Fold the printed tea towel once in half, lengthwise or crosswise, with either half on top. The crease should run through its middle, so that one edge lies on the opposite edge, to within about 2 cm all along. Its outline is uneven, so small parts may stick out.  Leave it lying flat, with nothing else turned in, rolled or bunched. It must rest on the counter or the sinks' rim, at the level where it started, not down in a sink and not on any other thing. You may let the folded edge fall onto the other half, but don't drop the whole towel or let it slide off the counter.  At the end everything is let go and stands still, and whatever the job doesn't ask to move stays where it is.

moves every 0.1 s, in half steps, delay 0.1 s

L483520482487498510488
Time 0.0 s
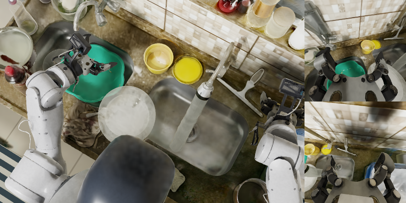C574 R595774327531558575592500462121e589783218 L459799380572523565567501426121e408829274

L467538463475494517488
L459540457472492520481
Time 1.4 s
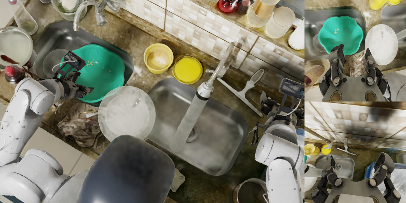C574 R595774327531558575592500462121e589783218 L436825354542582539579488439056e369811274

L456546456471494521487e432414518
L472528475483498514492e449430515
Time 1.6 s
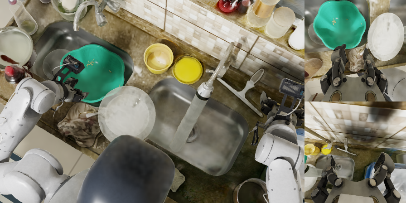C574 R595774327531558575592500462121e589783218 L432829349535588531581488443045e362803275

L469530474482496517490
L462538462474494519491
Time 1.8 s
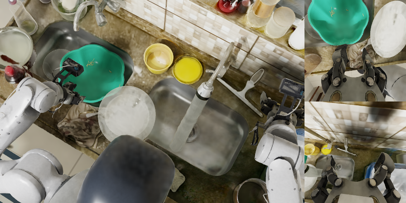C574 R595774327531558575592500462121e589783218 L429832347530592525582488444039e357797277

L463542459471496519495e468434525
L466536464475496517500e474438524
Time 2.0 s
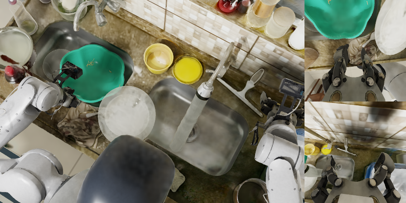C574 R595774327531558575592500462121e589783218 L426836342524596517584488447033e355792279

L471528473483496514500
L483516487491498508500
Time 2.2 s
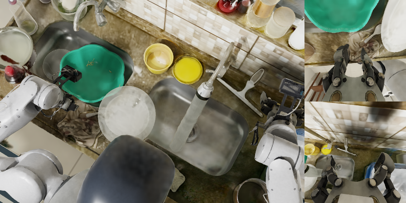C574 R595774327531558575592500462121e589783218 L423839339518598509586489449033e353786281

L488514486491498508500e488462516
L487516485491496508500e486452520
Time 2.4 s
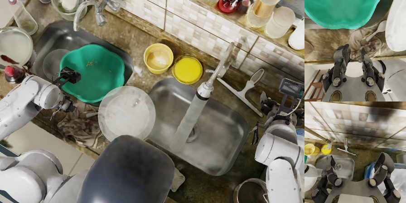C574 R595774327531558575592500462121e589783218 L421841337516599506586489451033e352784282

L483516487491498508500
L485512490491498505500
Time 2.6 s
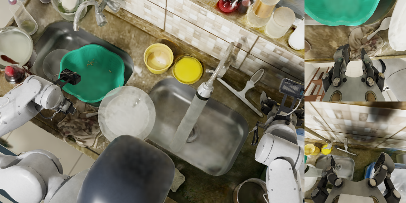C574 R595774327531558575592500462121e589783218 L420842336513599503587490452033e351780284

L488510491494498506500
L491510489494498506500e494458517
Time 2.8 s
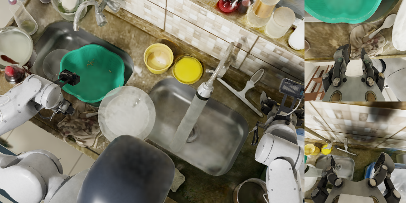C574 R595774327531558575592500462121e589783218 L419843335512599501588490453033e350778285

L491510489493500504500e493452520
L486510492492500507500
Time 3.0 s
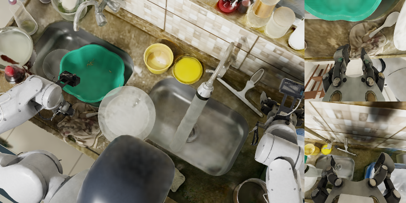C574 R595774327531558575592500462121e589783218 L418844334510599498588490453033e350775287

L490508494496498505500
L496504498
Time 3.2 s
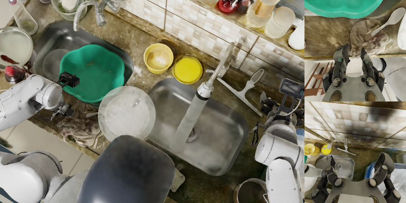C574 R595774327531558575592500462121e589783218 L417845333509600496588491454033e350772288

Le498486504
Le499486505
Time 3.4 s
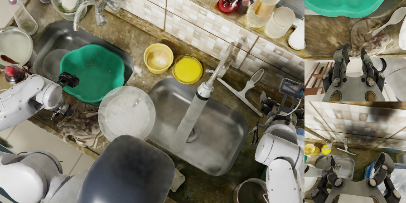C574 R595774327531558575592500462121e589783218 L417845333508600496588491454033e350772288

hold
hold
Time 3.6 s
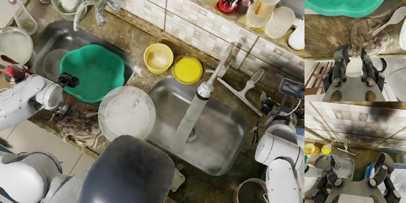C574 R595774327531558575592500462121e589783218 L417845333508600496588491454033e350770289

hold
L498506501
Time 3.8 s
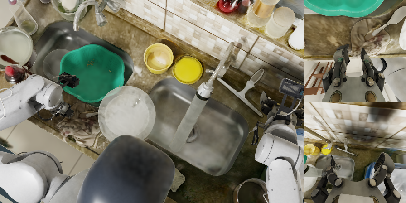C574 R595774327531558575592500462121e589783218 L417845333508600496588491454033e350770289

L498510504
L497514502500502500500
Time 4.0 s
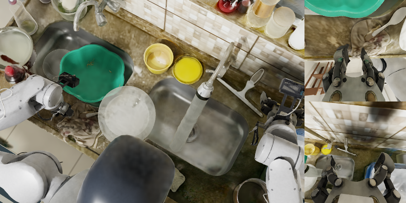C574 R595774327531558575592500462121e589783218 L417846333508600496588491454033e350770289

L497514502e500476512
L494514501e501472513
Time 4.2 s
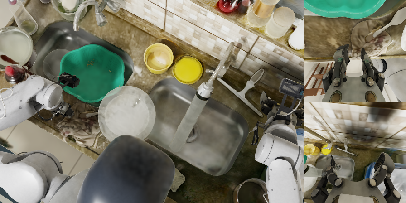C574 R595774327531558575592500462121e589783218 L417847334509600497588491454033e350770289

L492514502498502501500
L495514503
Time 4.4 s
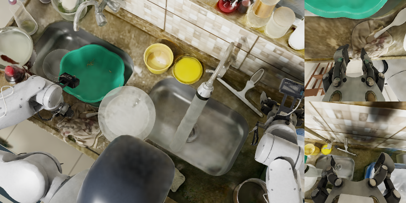C574 R595774327531558575592500462121e589783218 L416849334508600496588491453033e349767290

L495514503
L494514501
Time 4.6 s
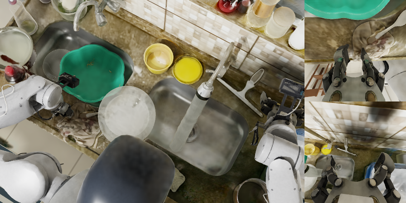C574 R595774327531558575592500462121e589783218 L416850334509600496588491453033e350767290

L497514502
L498516501e503486514
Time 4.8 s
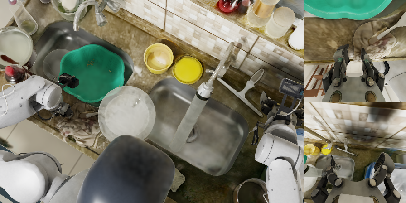C574 R595774327531558575592500462121e589783218 L415851335509600496588491453033e350767291

L499514498e503484514
L497510499
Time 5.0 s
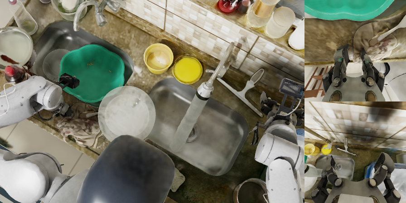C574 R595774327531558575592500462121e589783218 L415853334509600496588490453033e350765292

L500510500
L500510500
